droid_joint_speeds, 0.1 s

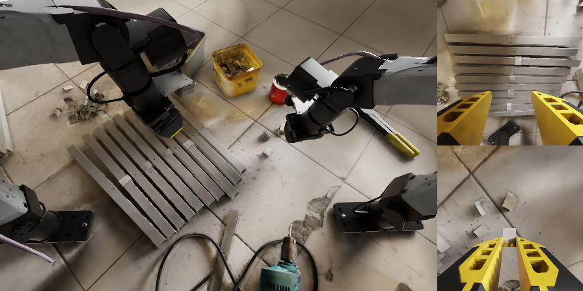R joints 43 85 50 -45 5 32, 210 -225 57, 19 5 -98, 19 -98 -2, 18. L joints -55 99 87 -70 -1 -8, 202 117 153, 11 -11 -99, -73 -68 0, 61. Camera -86 0 547, 49 -2 -87, -3 -100 1

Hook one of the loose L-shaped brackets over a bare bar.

[0.12, -0.05, -0.07, 0.02, -0.02, -0.12, 1.00, 0.00, 0.00, 0.00, 0.01, 0.00, 0.01, 0.37]
